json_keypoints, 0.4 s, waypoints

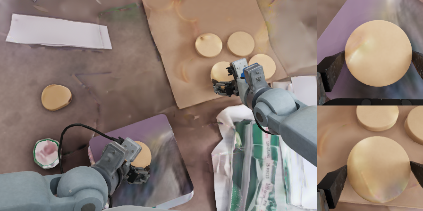R 568 -131 47, 56 32 -77, 49 -87 0, 84. L 273 104 151, 41 -23 -88, -48 -88 1, 84. Camera 99 24 1192, 29 3 -96, 10 -99 0
{"right": {"points": [501.4, -168.5, 139.5, 542.8, -85.6, 47.4, 594.0, -175.6, 47.6]}, "left": {"points": [224.0, 132.2, 257.1, 247.8, 58.7, 151.5, 298.2, 150.2, 150.8]}}

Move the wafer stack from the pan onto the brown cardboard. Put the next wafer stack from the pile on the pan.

{"right": {"points": [508.0, -172.7, 122.9, 553.3, -96.2, 31.0, 596.9, -172.7, 31.0]}, "left": {"points": [215.3, 121.2, 244.4, 242.7, 54.6, 138.8, 285.4, 131.5, 138.0]}}
